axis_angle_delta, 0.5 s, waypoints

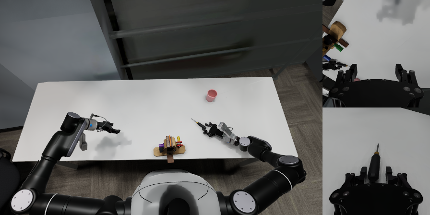R 440 -257 17, 58 74 -35, 79 -62 -1, 33. L 402 296 205, 15 -55 -82, 68 66 -32, 65. Camera 59 29 1159, 43 0 -90, -5 -100 -2

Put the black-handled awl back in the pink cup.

right position: 0.3 0.4 -0.3; rotation: 0.82 0.04 -0.56 0.7; gripper: 0.0
left gripper: 6.6
